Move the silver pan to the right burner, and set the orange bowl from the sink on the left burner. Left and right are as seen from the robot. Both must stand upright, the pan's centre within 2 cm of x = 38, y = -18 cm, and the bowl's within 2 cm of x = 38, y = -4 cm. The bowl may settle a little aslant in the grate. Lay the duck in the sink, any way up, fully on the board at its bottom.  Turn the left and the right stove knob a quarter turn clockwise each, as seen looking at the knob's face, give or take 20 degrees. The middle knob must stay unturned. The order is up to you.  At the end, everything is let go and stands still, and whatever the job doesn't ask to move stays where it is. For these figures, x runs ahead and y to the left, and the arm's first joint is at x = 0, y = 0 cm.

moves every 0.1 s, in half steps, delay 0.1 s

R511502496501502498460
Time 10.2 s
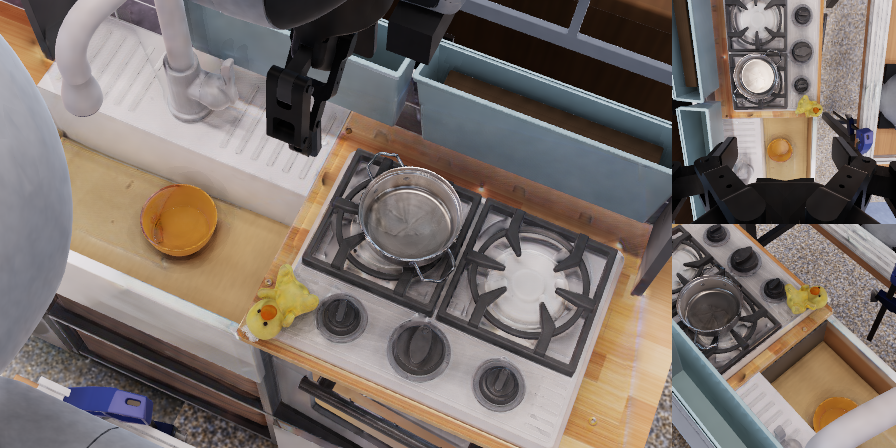C565 R500645343500600496458497409085e452558238

R521504492503504499460
R536526487505510498460
R549548482506514496462
R544578480507516494471
R535598480505514493481
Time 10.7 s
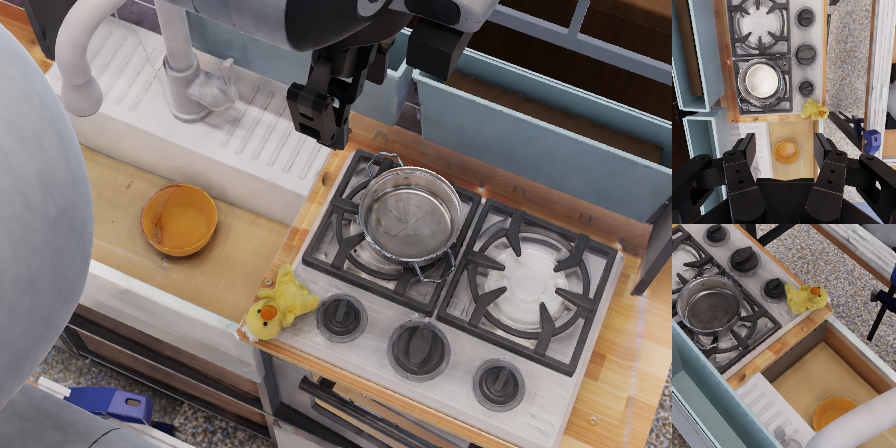C565 R505648343500600501453501412044e452558238

R522602484502512495490
R516606488502514495500
R514606489502514495500
R513604490502514495500
R514606489502514495500
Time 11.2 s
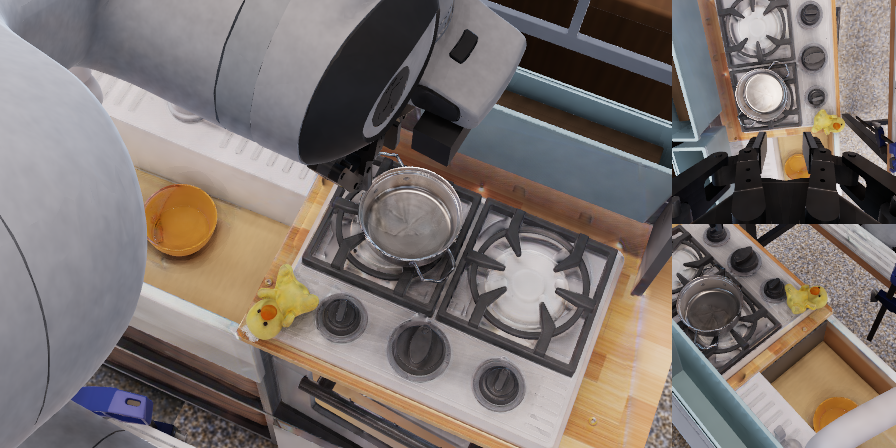C565 R507666341503600505447506416034e453556243

R513604490502514496500
R513596490502514496500
R511576490501512498500
R510564491499510497500
R510556493499508497500
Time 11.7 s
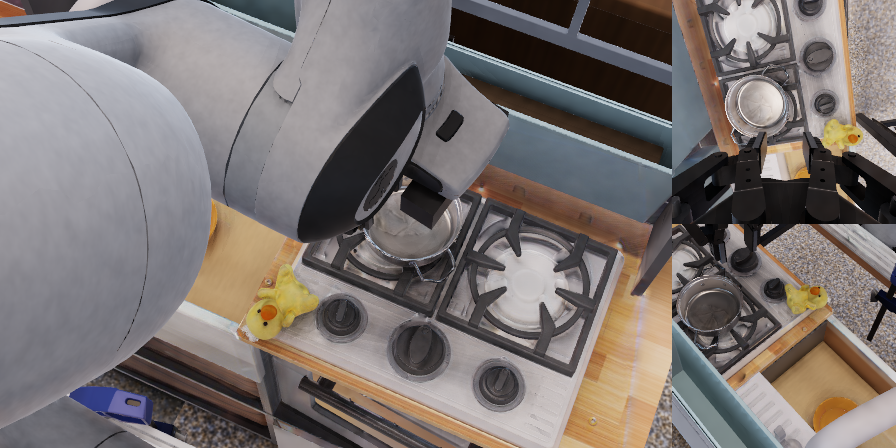C565 R509680341505600508441509420034e457553251

R508550492499508497500
R508546492499506497500
R506542492499506497500
R506536492
R504534491
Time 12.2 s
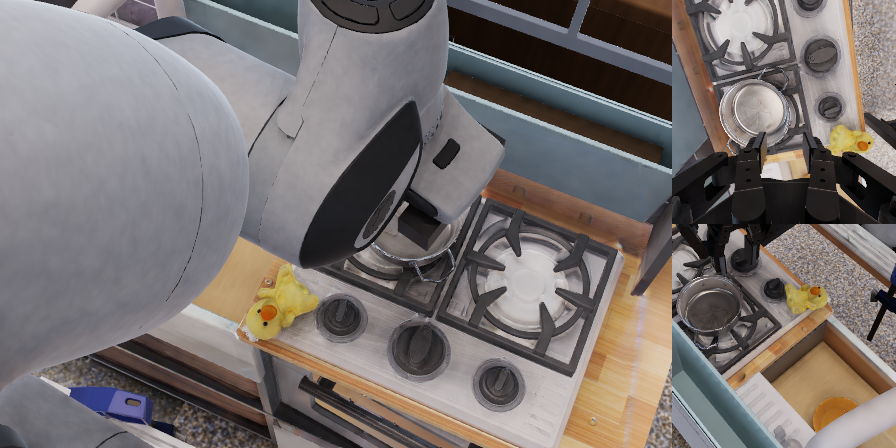C565 R510686341505599509439510422034e460552257

R503532493499504497500
R503534493
R504530491
R504526491
R503520493
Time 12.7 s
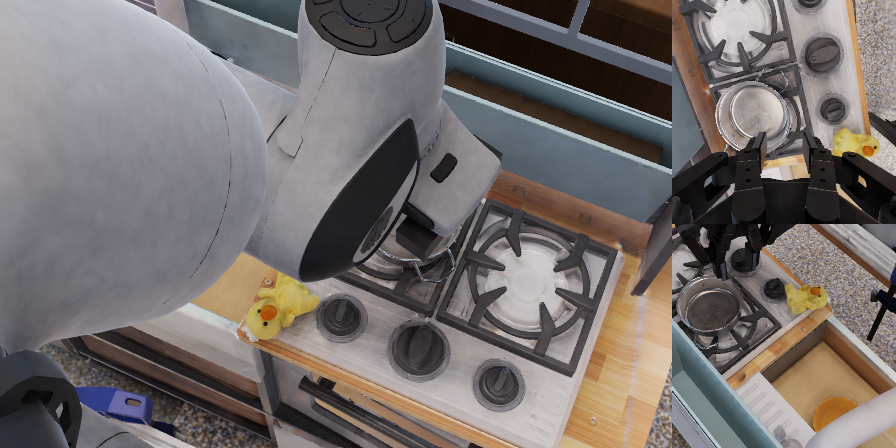C565 R510689341506599509438511422034e462551260

R503516493
R503514493
R503512493
R501512494
R500508496
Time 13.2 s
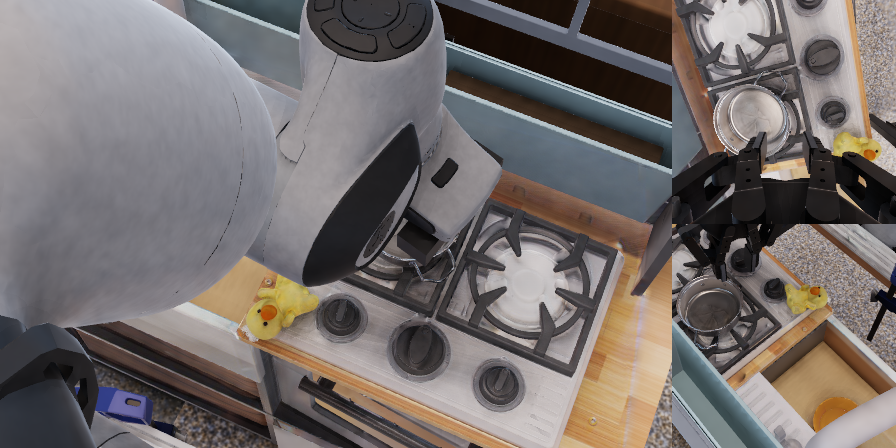C565 R510690340506599509437511423034e462551262

R499504497
hold
hold
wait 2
R499510502
R501522503
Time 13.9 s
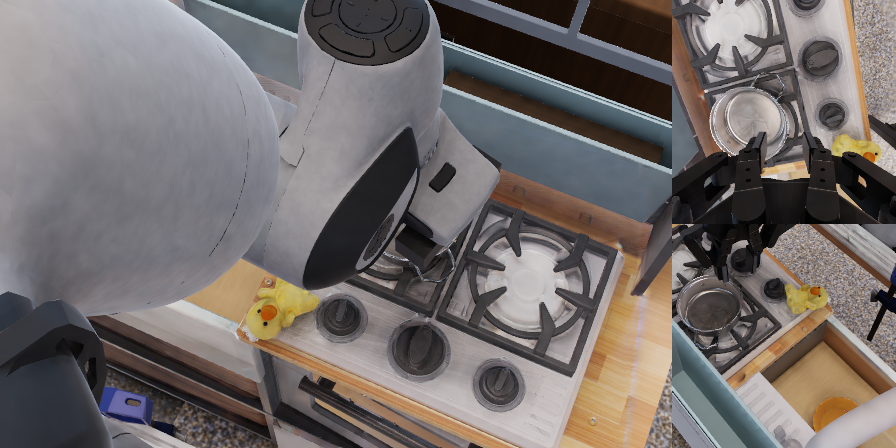C565 R510691340507599508437511423034e464551264

R501542503
R503560503
R503560503
R502556505
R504544506
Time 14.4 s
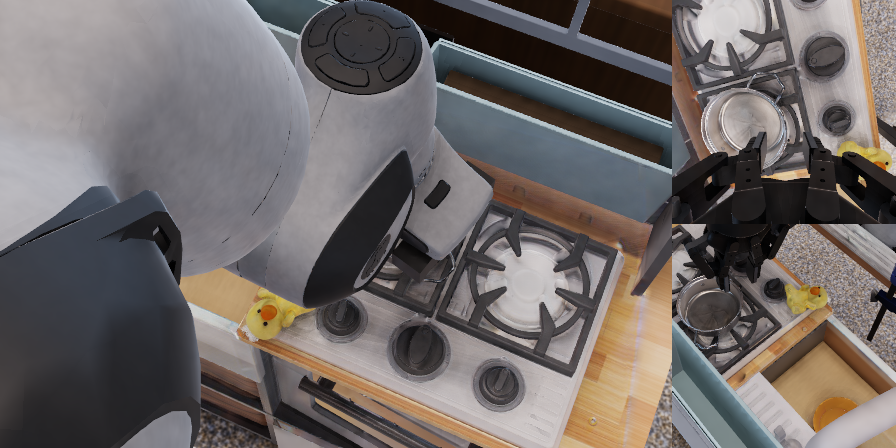C565 R510699340507599509438512423034e468551271

R505534509
R509526510
R510522513
R510516511
R509510510
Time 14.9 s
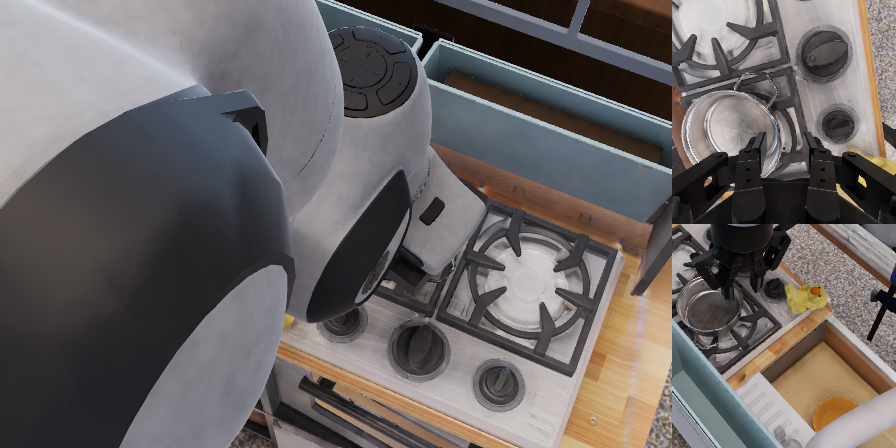C565 R510704340507599509438511423034e472551278

R509506510500502500466
R509504510500502500466
R509502510500502500470
R508502508500500500479
R508502508500500500489
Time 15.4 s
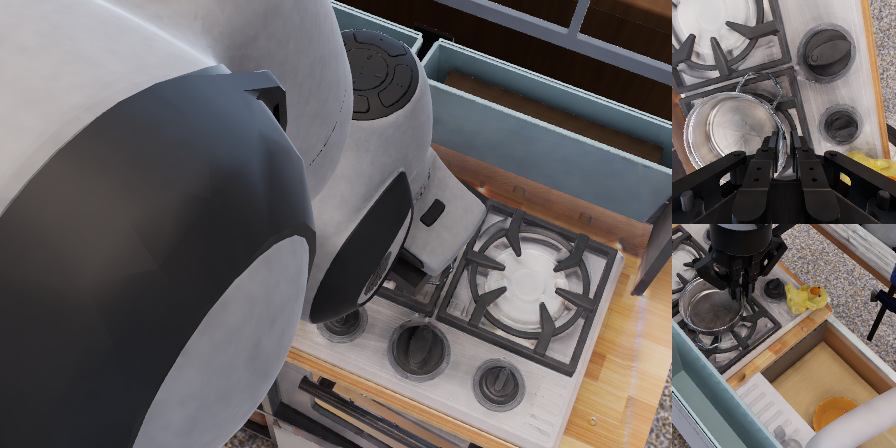C565 R510704341507599509437511423008e473552280

R505502504498500499493
R504494502497500501493
R500486500499500502493
R499470497
R497456497
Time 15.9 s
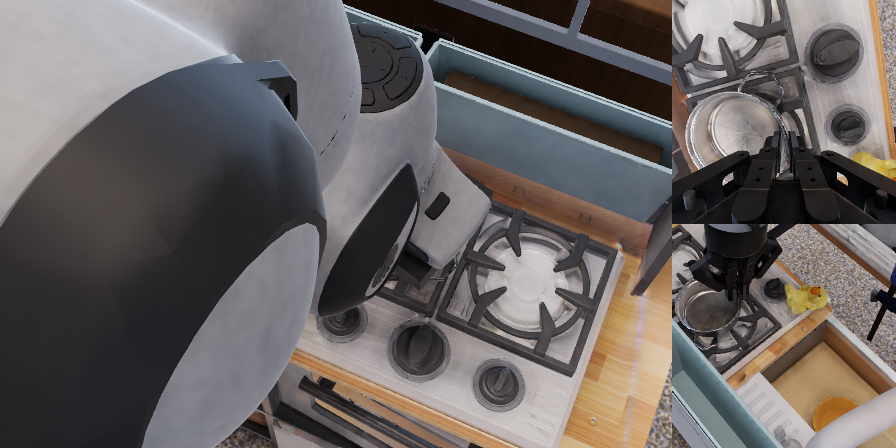C565 R511704342507599509437512423007e473552280

R495450496
R493448495
R492458494
R490470493
R486480492
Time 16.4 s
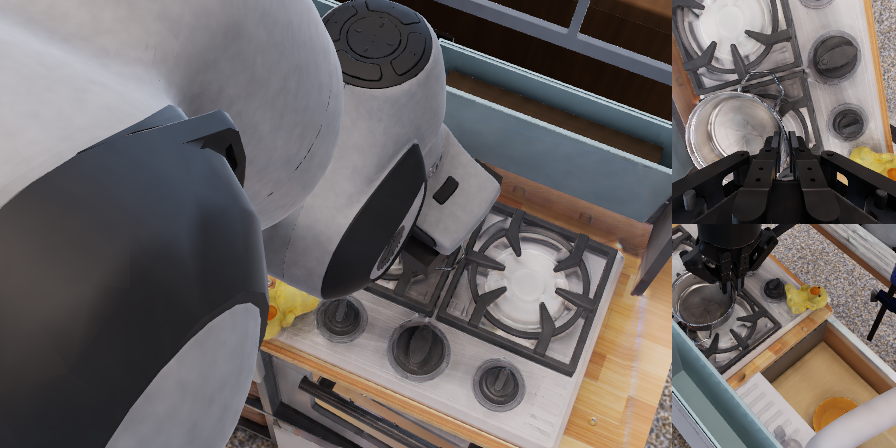C565 R513699342508599509436512424007e470551276

R484486491
R484486491
R484486491
R488486493
R492490492
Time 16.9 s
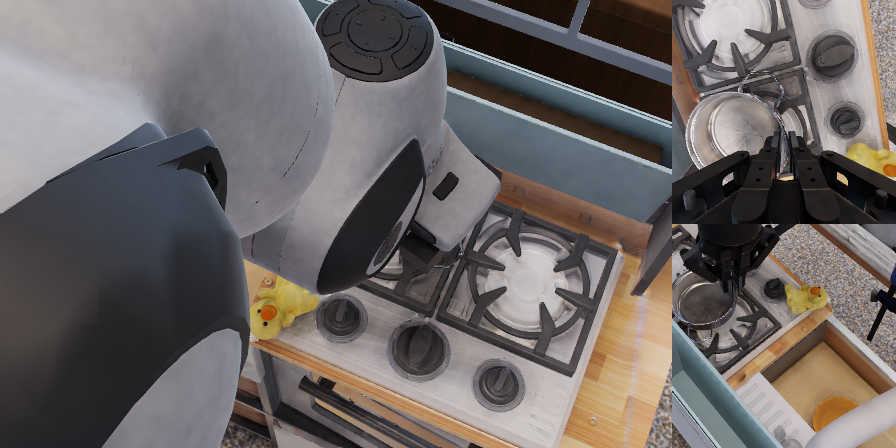C565 R512698342507599508437511423007e469551274

R494494493
R498498495
hold
hold
hold
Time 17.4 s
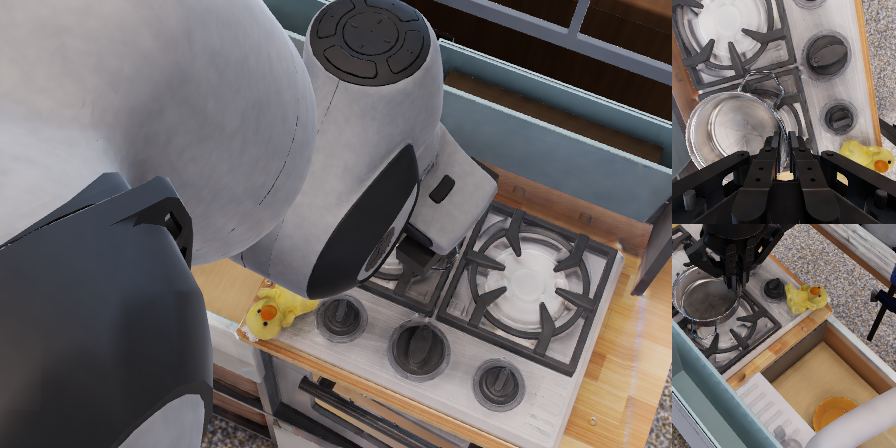C565 R511697341506599509437511423007e468551271

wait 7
R515502496
R526502490
R553502480
R576502470
R574502471
R581502470
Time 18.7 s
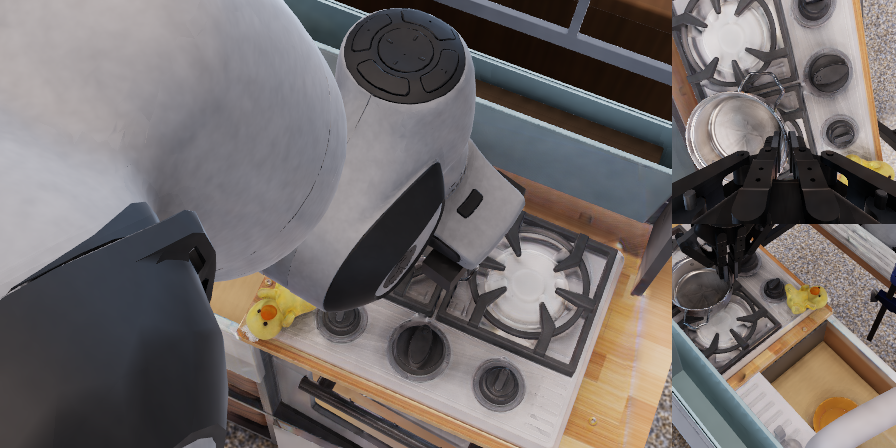C565 R518697337506599509437511423007e470551270

R584502469
R589502467
R572502475
R564508478
R554512482
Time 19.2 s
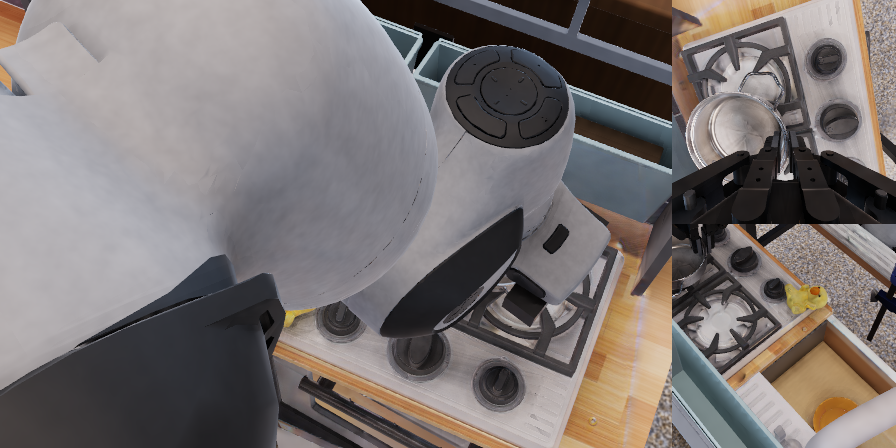C565 R531697331506599510437512423007e474551272

R549514482
R546514485
R534520491
R523522497
R517524501
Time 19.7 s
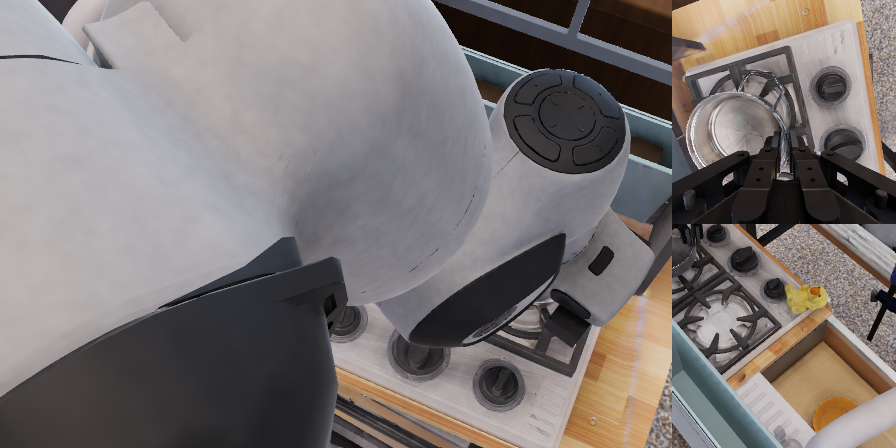C565 R537699328505600509437510423007e477552275

R514524504
R512524507
R509524508
R511520509
R512514507
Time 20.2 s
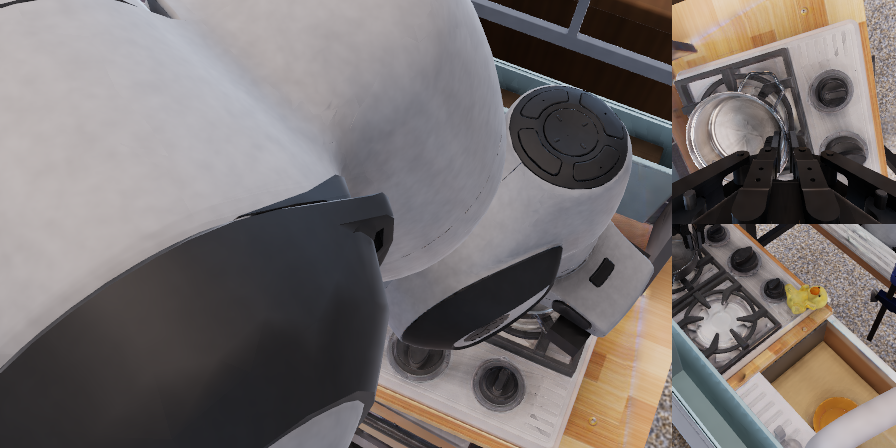C565 R537703328505600508437509423007e480552279

R512508507
R512504507
R510502507
R510502507
R508502506
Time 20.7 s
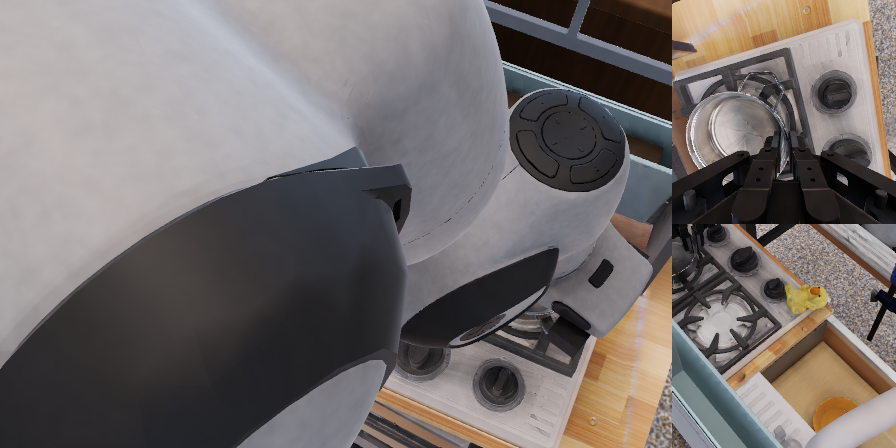C565 R538704328505599508437510423007e481553281

R505502502
hold
hold
hold
hold
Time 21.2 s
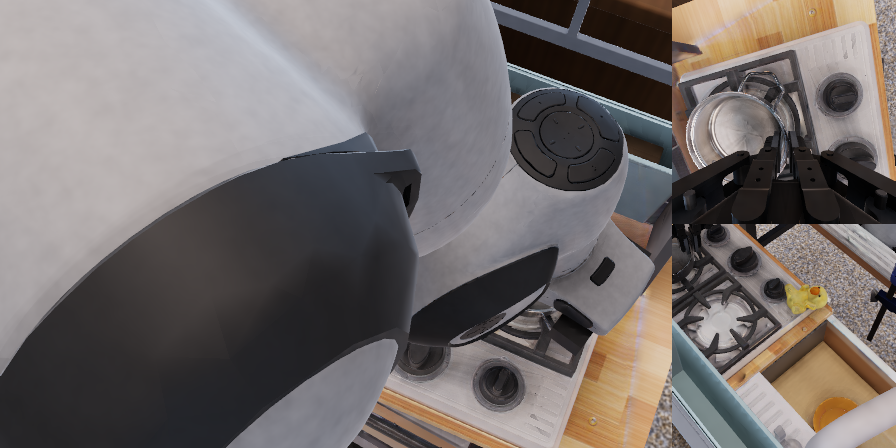C565 R539704329507599509437511423007e481553282

hold
R498500499500500500521
R498498499500500500521
R498498499500500500519
R498498499500500500510
R498484499
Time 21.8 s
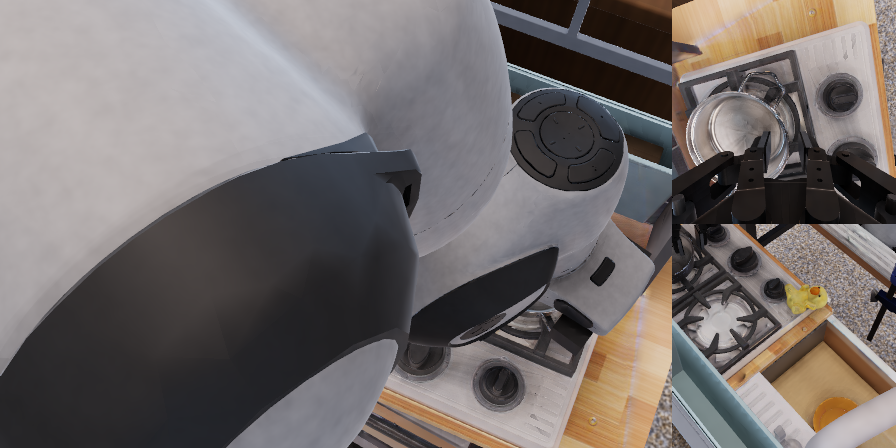C565 R539704329507599509437511423028e481553281

R498470499
R481452503500494500500
R463436505500488500500
R436442511500476500500
R413456514498468499500
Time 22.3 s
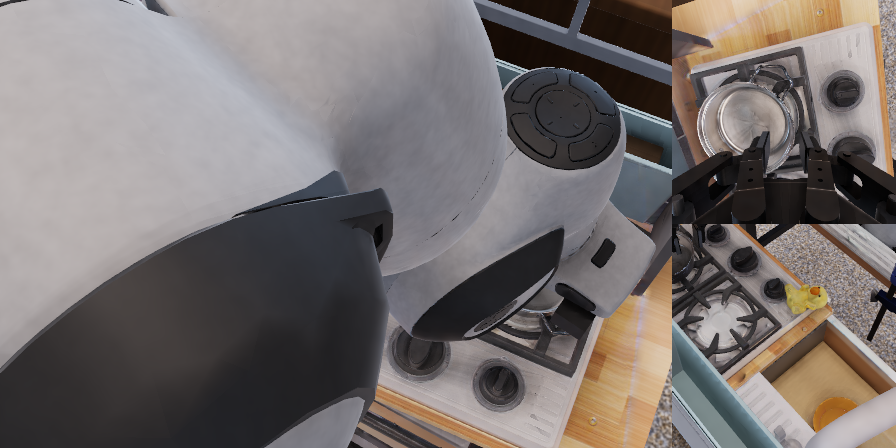C565 R537699331507599509443511419028e478552277

R413472510497470501500
R404484510497466501500
R400490513497462501500
R413492510496466498500
R409490512496464498500
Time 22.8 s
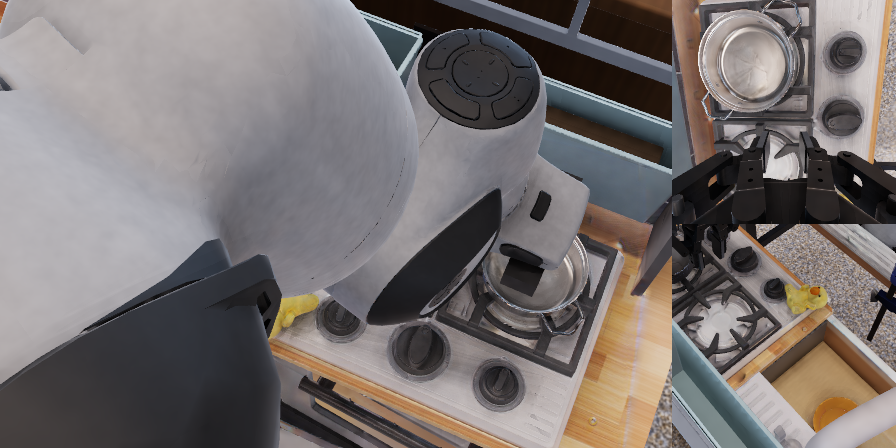C565 R522697336505599510462511408028e472551270

R408490514496460498500
R419490510498464499500
R415490510496462498500
R412490511496460498500
R420490508496464498500
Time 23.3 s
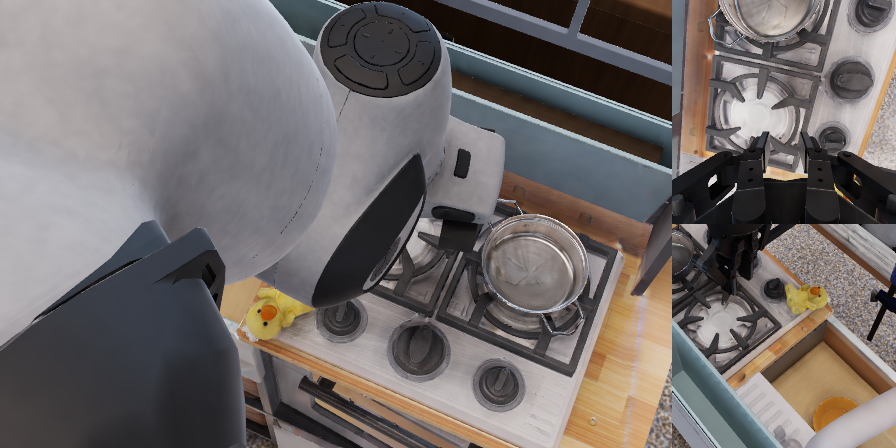C565 R507697341504599510484511402028e469551268

R417492509496462498500
R413492510496460498500
R422492507496464498500
R417494509496462498500
R415498510496460498500
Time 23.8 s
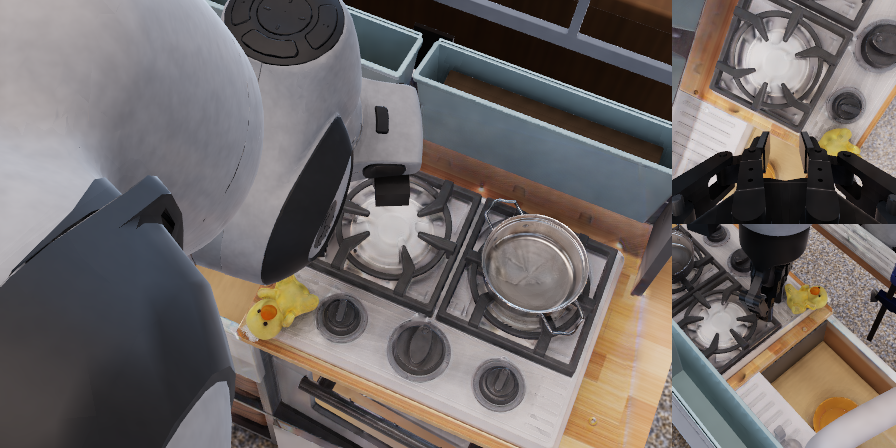C565 R493696346503599511508511401028e468551267

R428498505496466498500
R427512507496462498500
R426524509496456498500
R446524504496468498500
R448544508501466498500
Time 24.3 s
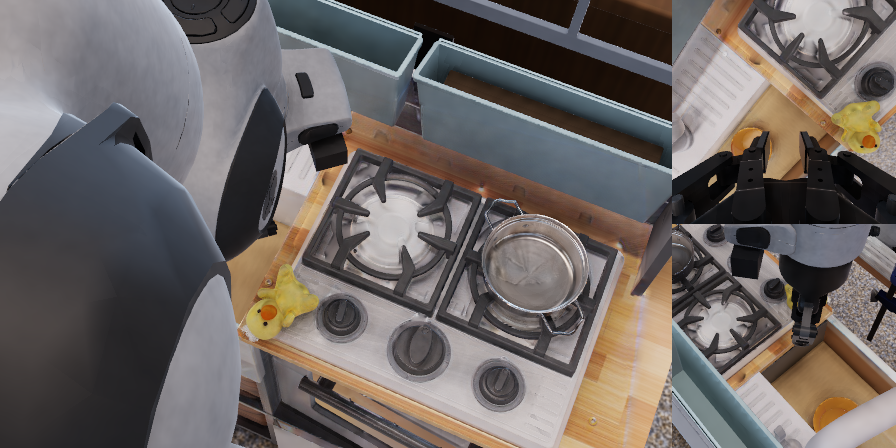C565 R479698349501599510532509406028e468551271

R450558513506460496500
R453578512507456494500
R458590506505456493500
R467586501502464495500
R475578502502468495500
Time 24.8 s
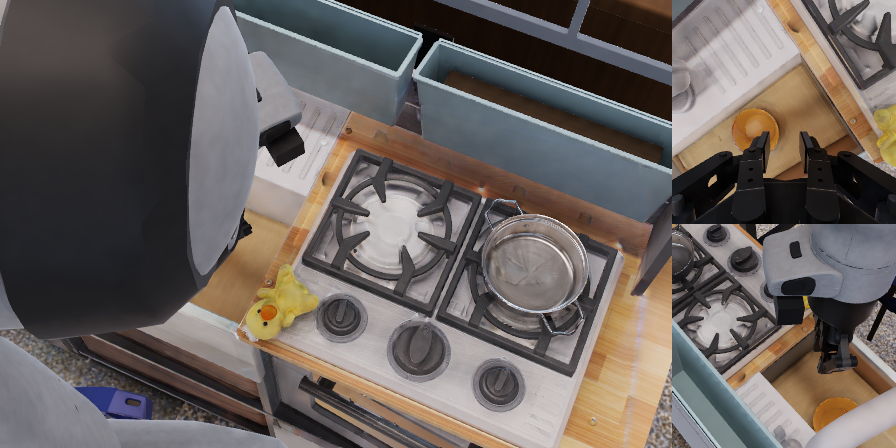C565 R471708352501599516555513417028e468553287

R482566505502474496500
R489554510503478497500
R491544511503482497500
R489536510503484499500
R487530510501486498500
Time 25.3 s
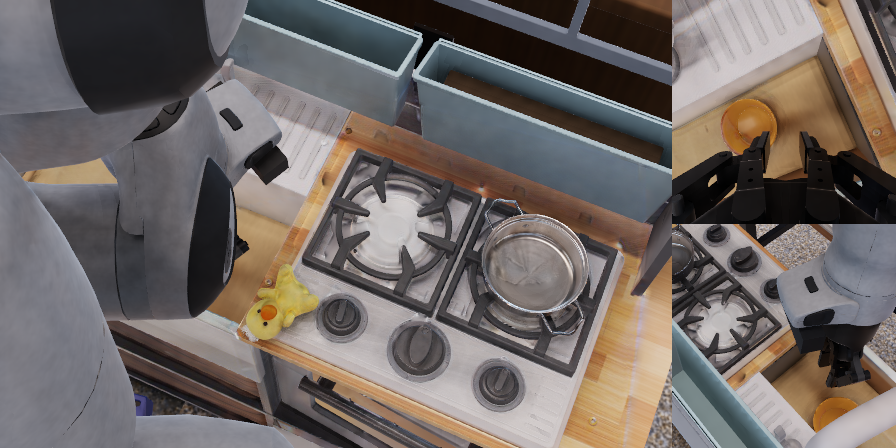C565 R469717352501598518565513425028e466558304

R490526509502488501500
R490524509502488501500
R490524507502488501500
R490522507502490501500
R491516505502492501500
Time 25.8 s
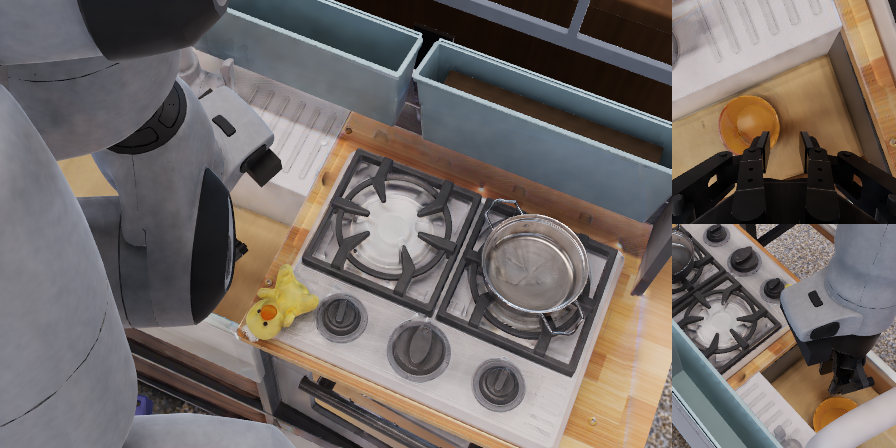C565 R467721353501598519570513430028e466562310

R493512506
R491508505
R491504505
R492502503
R492502503
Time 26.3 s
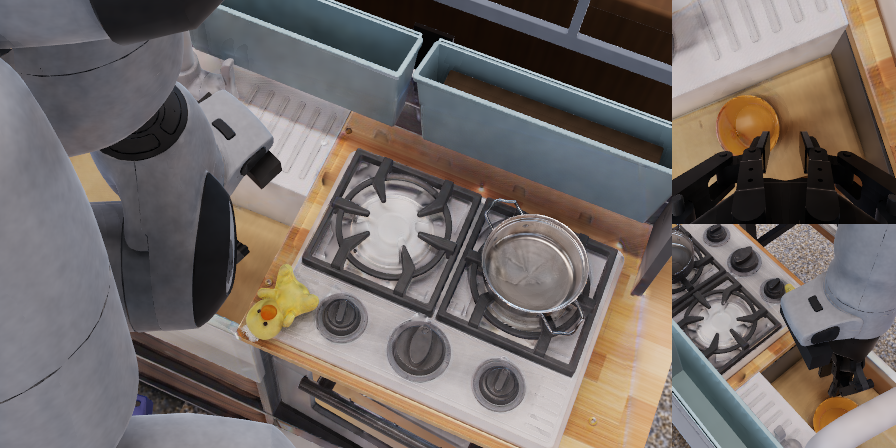C565 R467722353500598519571513431028e465563313

R495502502
R497502501
hold
hold
hold
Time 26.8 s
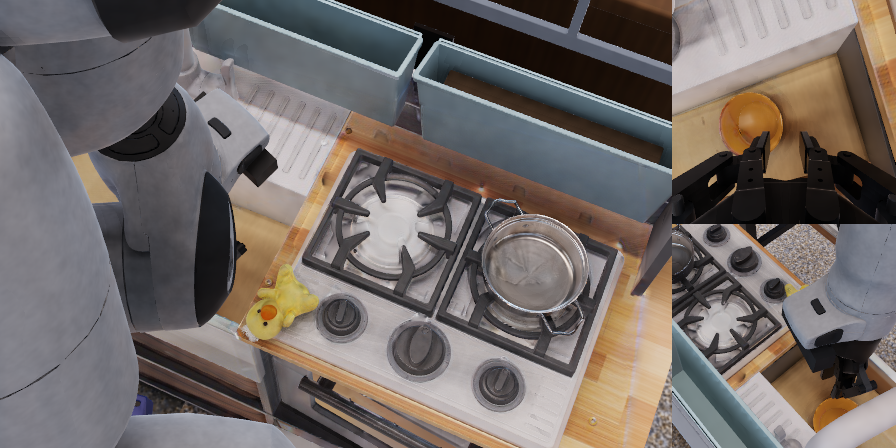C565 R466722353500598520572514432028e465564313

hold
R501510503
R501522507
R499542513
R497560516
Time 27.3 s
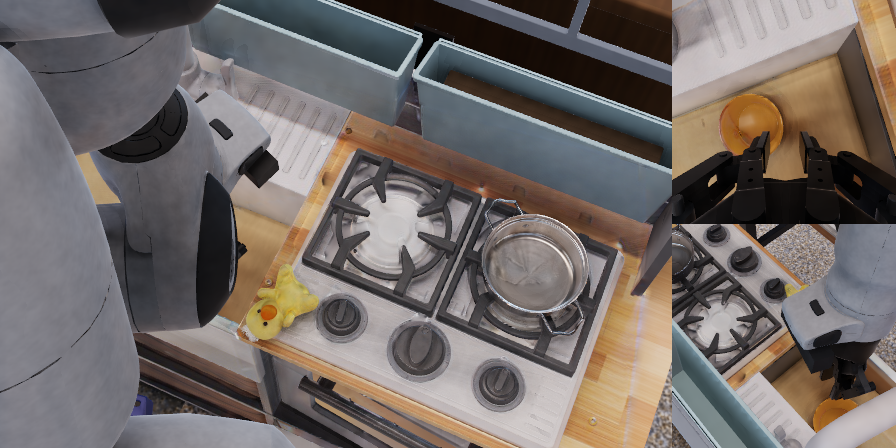C565 R467724354500598520571514432028e465566316

R495562515
R494558513
R493546512
R493536512
R493526510
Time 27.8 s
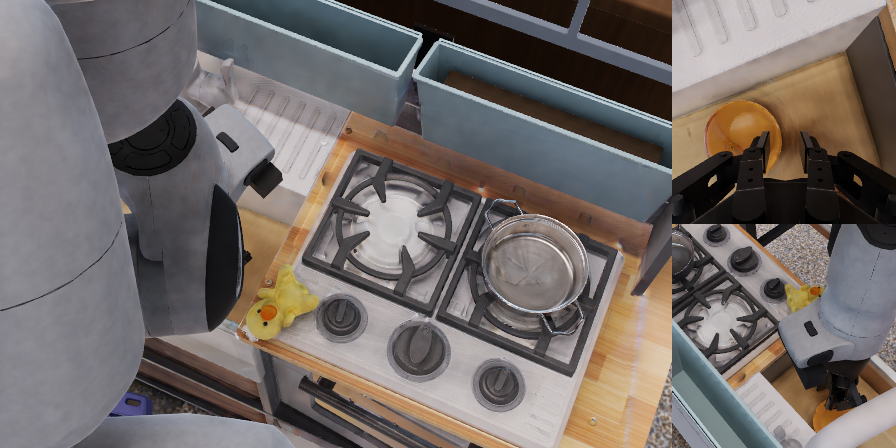C565 R467733356500598519571514431028e465574326

R493522510
R492514508
R493508506
R494504504500500500472
R494502504500500500472
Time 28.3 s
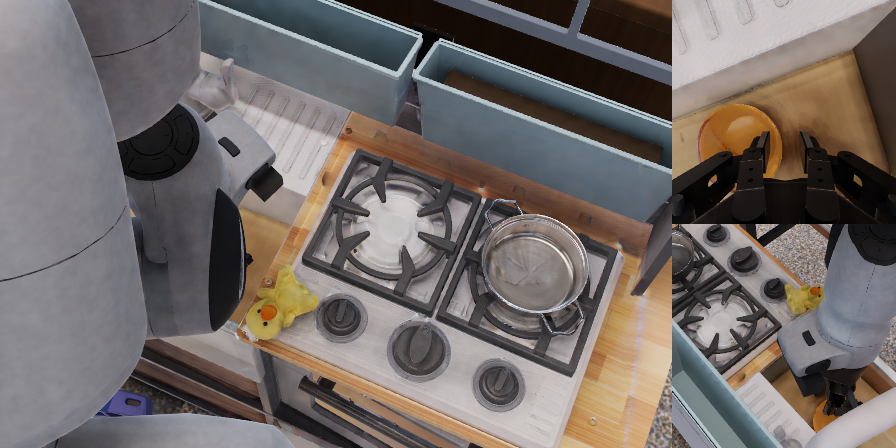C565 R467736356500598519572514431024e465577329

R492500503500500500476
R492500503500500500485
R494500499500500500492
R496502498498500499493
R496488498498500499493
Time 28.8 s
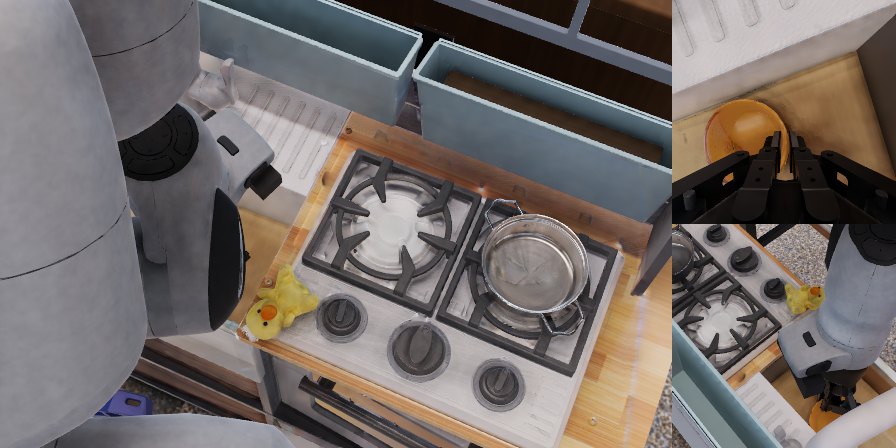C565 R466736357500598520572514432007e465576329

R497474497
R497442497
R499412493
R501378492
R502354490
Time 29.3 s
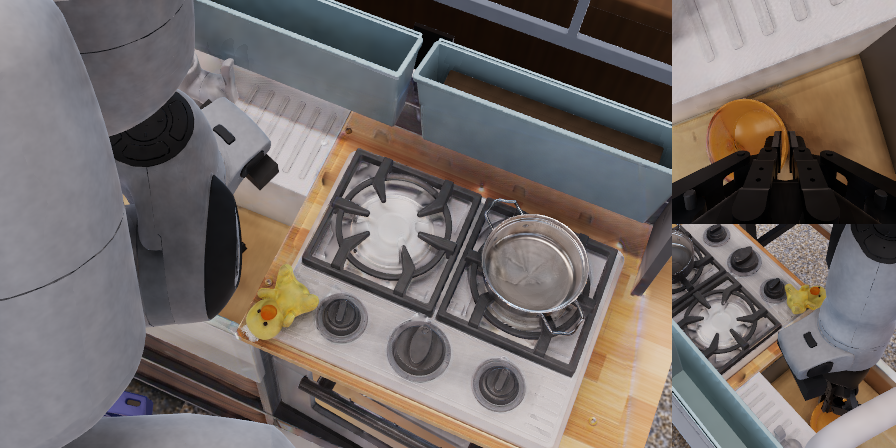C565 R466730359500598519572514432007e465571321

R503346484
R502346481
R503372479
R503398477
R505436474
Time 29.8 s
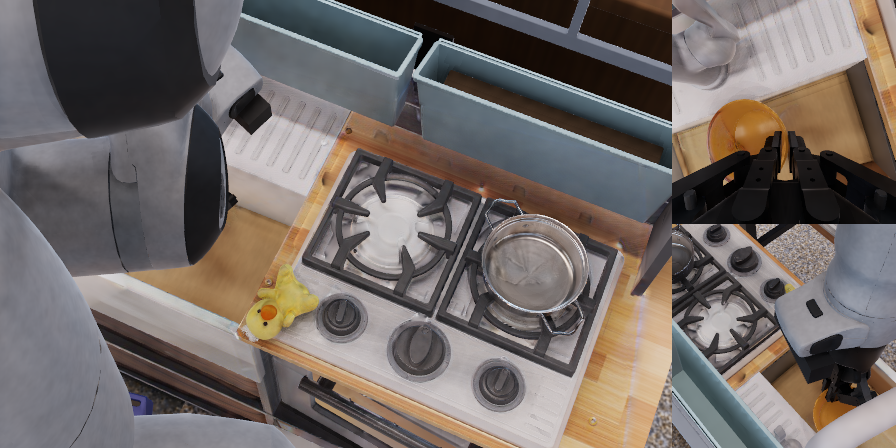C565 R465708360500598520571514431007e466556297

R506464472
R505482474
R506490476
R505492478
R506490481
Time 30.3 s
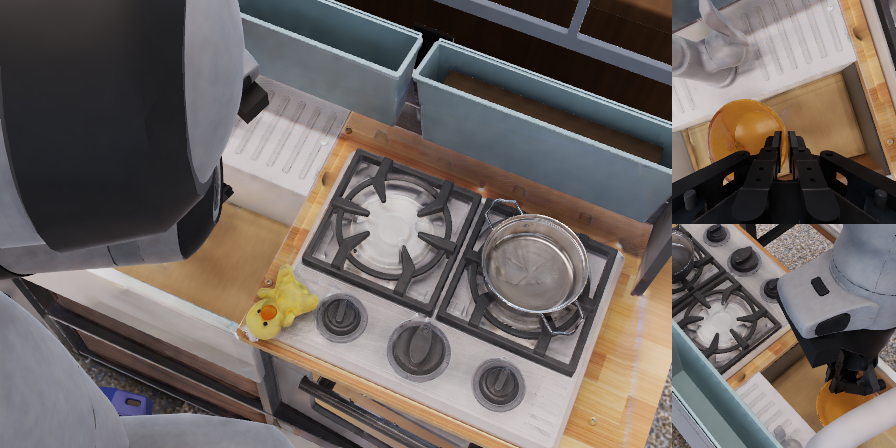C565 R465705359500598520571514431007e467553288

R505490485
R502490490
R501492494
R499496497
hold
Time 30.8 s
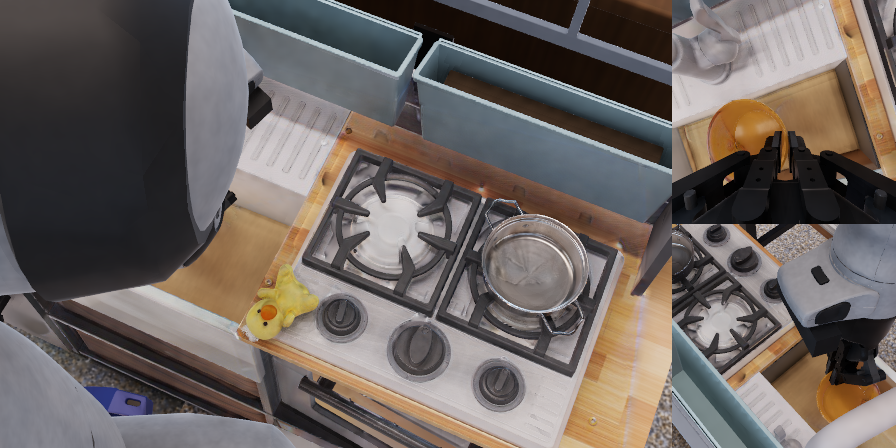C565 R466703357500598520571514431007e467552285

hold
R499504502
R501504503
R501504503
R501504503
R501504503
R501504503
R501504503
R509494500
R518484499497500501494
R543468493497500503494
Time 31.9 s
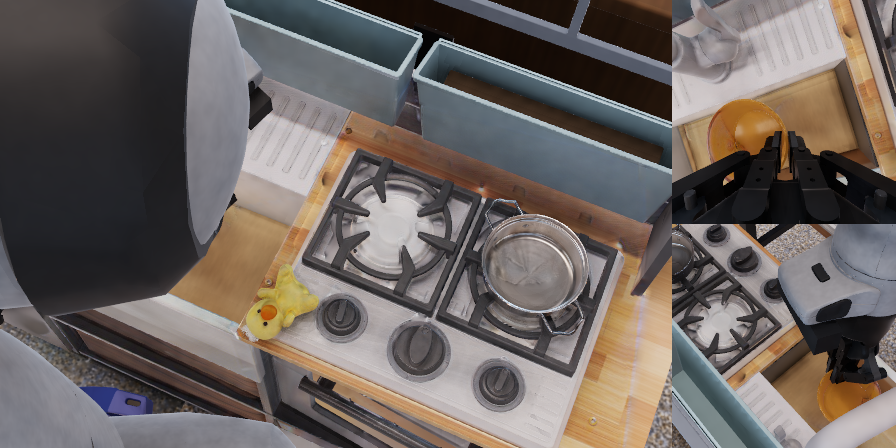C565 R467703356500598519572513432007e468552282

R561450490498500505494
R576446487501500507494
R582448483506500507494
R579456480506500507494
R579470474507500505494
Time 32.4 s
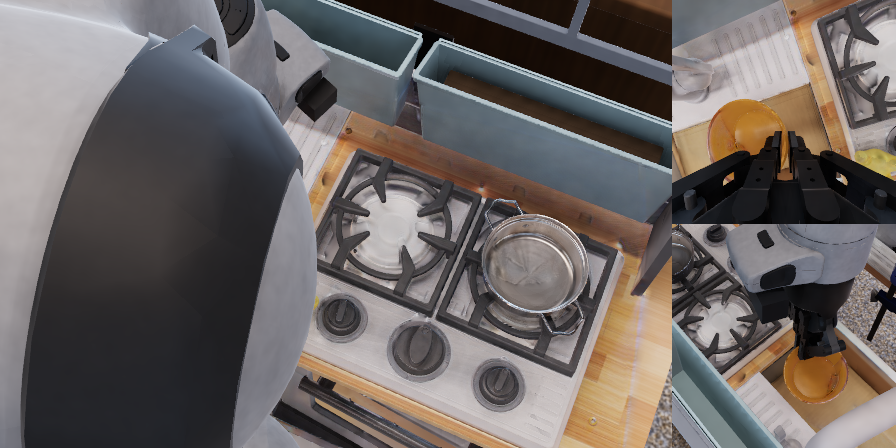C565 R482698354498598517572514431007e473551273

R583480471507500505494
R585486470508500506494
R588488469508500506494
R587490471508500506494
R583488475508500506494
